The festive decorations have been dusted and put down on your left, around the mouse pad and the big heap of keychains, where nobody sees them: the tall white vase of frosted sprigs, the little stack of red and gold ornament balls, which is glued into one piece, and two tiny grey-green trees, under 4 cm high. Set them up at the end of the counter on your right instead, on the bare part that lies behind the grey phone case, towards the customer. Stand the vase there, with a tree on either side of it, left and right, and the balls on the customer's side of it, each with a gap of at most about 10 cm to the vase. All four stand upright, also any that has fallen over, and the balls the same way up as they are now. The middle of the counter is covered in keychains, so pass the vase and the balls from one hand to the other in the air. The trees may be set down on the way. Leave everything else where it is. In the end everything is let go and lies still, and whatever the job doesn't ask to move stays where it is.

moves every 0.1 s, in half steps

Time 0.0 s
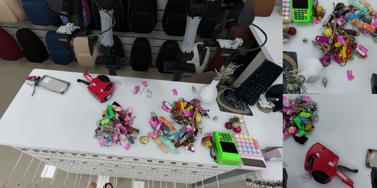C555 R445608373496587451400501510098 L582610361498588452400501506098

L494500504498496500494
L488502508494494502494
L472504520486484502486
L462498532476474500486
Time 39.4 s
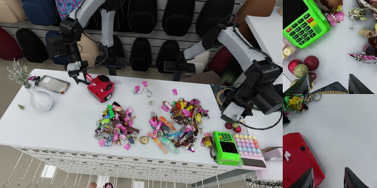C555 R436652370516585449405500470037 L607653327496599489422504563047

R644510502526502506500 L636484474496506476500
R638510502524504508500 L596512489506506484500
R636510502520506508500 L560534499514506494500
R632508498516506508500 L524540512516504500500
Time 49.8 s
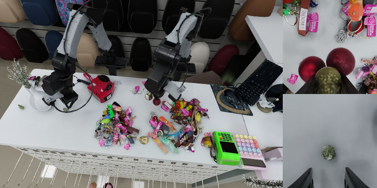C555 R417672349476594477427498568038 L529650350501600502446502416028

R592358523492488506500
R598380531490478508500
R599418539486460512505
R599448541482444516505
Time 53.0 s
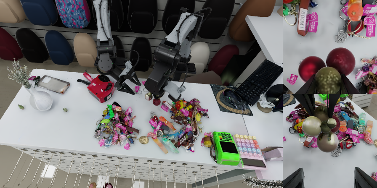C555 R505650360579544458453502412059 L529650350501600502446502416028

R502492502
R500496502
hold
hold
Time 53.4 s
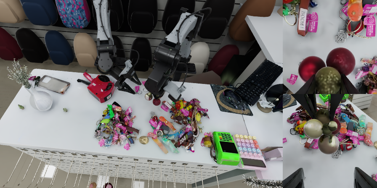C555 R505649360580544458453502412059 L529650350501600502446502416028

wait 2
R508504496500498502500
R516508492
R532516484500496502500
R542524471500496502500
R545530461
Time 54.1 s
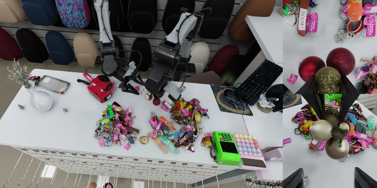C555 R511652361582544463458503409059 L529650350501600502446502416028

R547522453
R541512449494506500500
R537506450492508500500
R527504454494508500500
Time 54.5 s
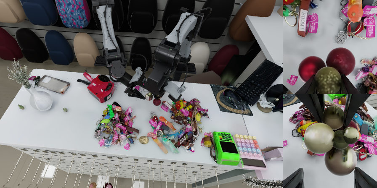C555 R517656357582545464459504409059 L529650350501600501446502416028

R523502460494508500500
R516500468494506500493
R510498474496506502493
R506498476496504502486
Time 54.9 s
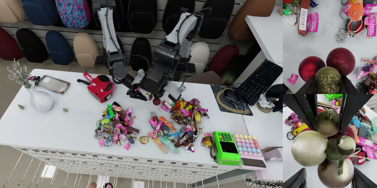C555 R519657355581544462457502410051 L529650351501600502445502416028

R506498480498504502486
R506498482498502500486
R506498486498500500486 L498500494
R506498490498500500486 L498500494
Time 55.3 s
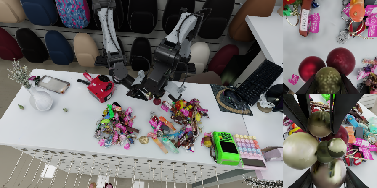C555 R519657354581545461456501410037 L529650351502600502445503416028

R506496494498500500486 L498500496
R504498496500500500493
R504496496500500500493
R502496496500500500493 L496500500
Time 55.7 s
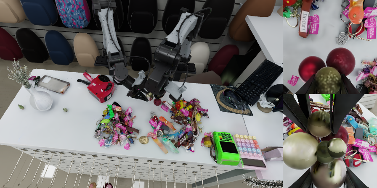C555 R520657353581545461456501410037 L530650350502600501446502416028

L494500500
L494500502
L494500502
L494500502
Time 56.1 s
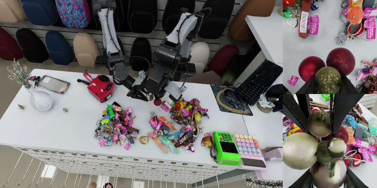C555 R520657353580545461456501410037 L530650350502600501446502416028

L496500502500500502523
L496498502500500502523
L502490500500500498515
R494506502 L520482500498498490500
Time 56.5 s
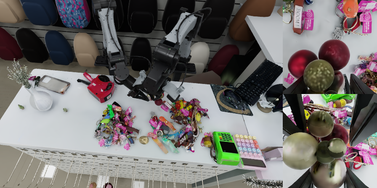C555 R521656353581544461456501410037 L527650350499600500445500417049

R488506504 L536462494490498484500
R482506508 L552448491484496478500
R464506518 L590448501488496472500
R448508529 L622446508492496468500
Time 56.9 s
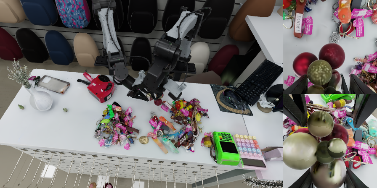C555 R519656353581544461456502410037 L529645348503600495444497417049

R420506517500516500490 L644446520494498470500
R404504503500530502490 L658450526494498470500
R384502472500554502490 L634464530496500472500
R371500442500574502490 L604472527498502476500
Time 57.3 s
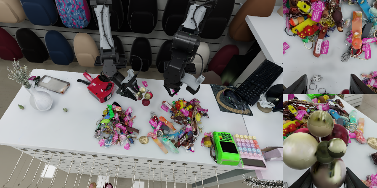C555 R504656351573544448441502419037 L547639349510599490447497415049

R359500420500590502490 L568484521500504480500
R353500412498598502490 L550492517502504484500
R343500414498602502490 L542494515502502486500
R337500416498606502490 L540490513502500486500
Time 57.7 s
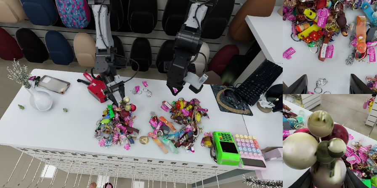C555 R485655339543544422412501452037 L549639350512599490445499417049

R329508426500608502490 L538488514500498488500
R325510430500610502490 L536488514500498488500
R317504440496610502490 L532490514500498490500
R311498448494612504490 L522492512502500492500
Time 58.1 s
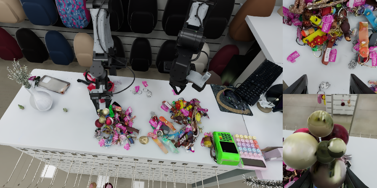C555 R463658329501547412400501499037 L553637351516598489445500416049

R308500465494612504490 L512498508
R308502479494612506490 L504502504
R308508493496612506490
R308516503500614504490
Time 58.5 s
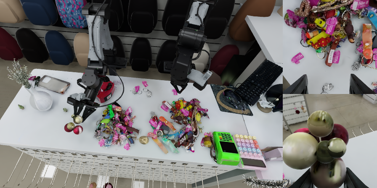C555 R438658321457545421412501548037 L554637352518598490445502417049

R308522511502612504490
R310526518504610504490 L498502498
R312534528508606504490
R316540532510602504490 L498502498
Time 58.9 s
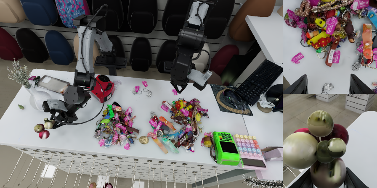C555 R410660316425544451447504584037 L554637352518598490445502417049

R330552536512590504490
R345562540514580504490
R391578547518560504490
R431588547518542504490
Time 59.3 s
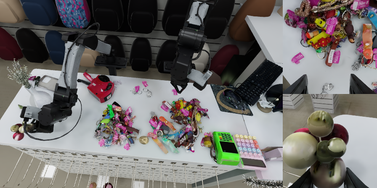C555 R387668315413544479479505598037 L554637352518598490445502417049

R469584548518526504490
R486570536516518504490
R492548528512512506490
R490534526510512508490
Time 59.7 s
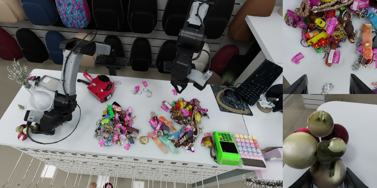C555 R385677317413546486484501599037 L554637352518598490445502417049

R490520524508510508490
R490514524508510508490
R492512524508510508490
R492514524510510508490
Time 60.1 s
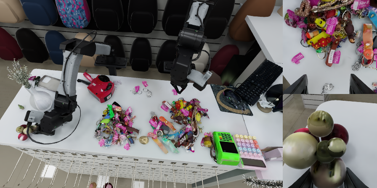C555 R385678317412546486485502599037 L554637351518598491445502417049

R492514524510508508490
R492514524510508508490
R494512522510506506490
R496512520508506504490
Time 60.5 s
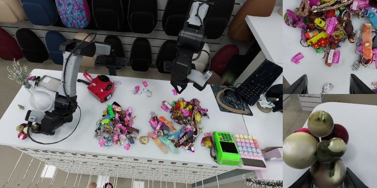C555 R385679318411544488487500599037 L554637351517598490445502417049

R496510514508504502490
R498508510
R500506506
R500502504
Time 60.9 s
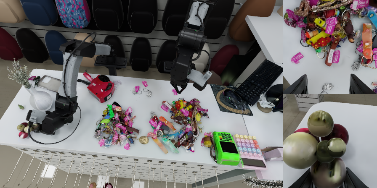C555 R384680320410543491489498599037 L554637351517598490445502417049

hold
hold
hold
hold
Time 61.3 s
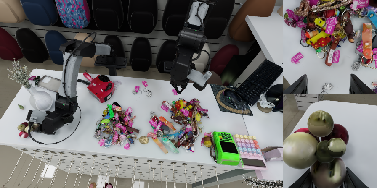C555 R385680320410543492489497599037 L554637351517598490445502417049

hold
hold
R500498498498498500526
R502498498498498500526
R502498498498498500518
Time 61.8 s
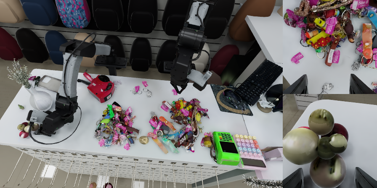C555 R385681321410544492489496599061 L554637351517598490445502417049

R502496496
R508488496
R518484498
R542472501
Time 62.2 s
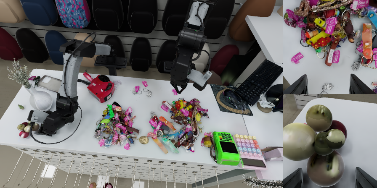C555 R385681321410544492489495599061 L554637351517598490445502417049

R564456501
R590436505498500494500
R602416509496502492500
R608396515496504486500
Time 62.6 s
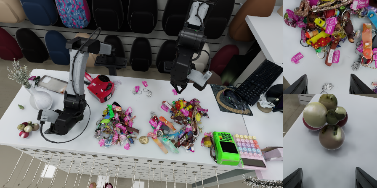C555 R399677321413547490486493599061 L554637351517598490445502417049

R608384519496506482500
R606382523496508480500
R606392531500508476500
R584422535504508478500
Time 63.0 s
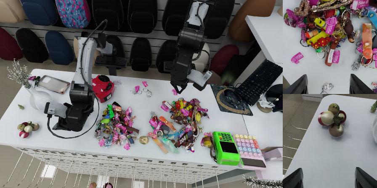C555 R416661320416554489486499599061 L554637351517598490445502417049

R562446537506506482500
R532468538506506488500
R516474530504506492500
R506472518500504494500
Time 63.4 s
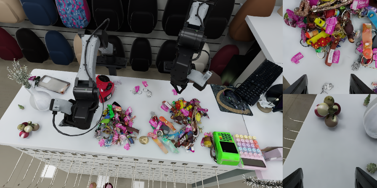C555 R421660323419558493487495599061 L554637351517598490445502417049

R504468512496504496500
R504468508494502496500
R504468506494502496500
R502470502494502498500
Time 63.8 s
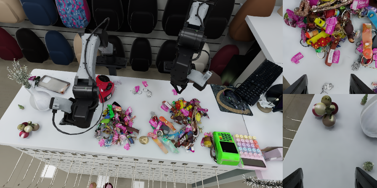C555 R422658324420559493488496599061 L554637351517598490445502417049

R502476500
R500490500
hold
R500506502
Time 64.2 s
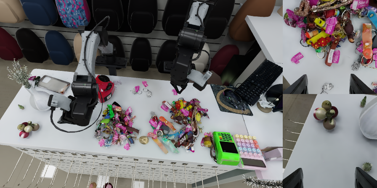C555 R422655324420559492489498599061 L554637351517598490445502417049

R500504500
R500504500
R500504500
R500504500
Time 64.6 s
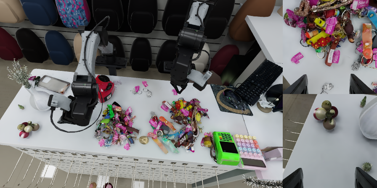C555 R422655324420559493489498599061 L554637351517598490445502417049

R500504500
R500504500
R500504500
R500504500
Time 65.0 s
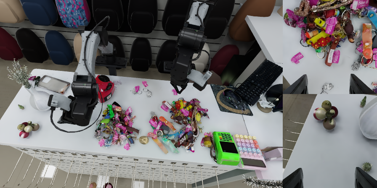C555 R422655324420559493489498599061 L554637351517598490445502417049

R500504500
R500504500
R500504500
hold
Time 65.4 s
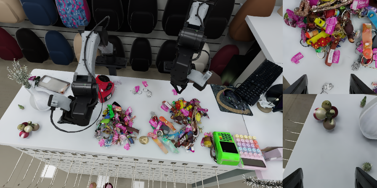C555 R422655324420559493489498599061 L554637351517598490445502417049

done
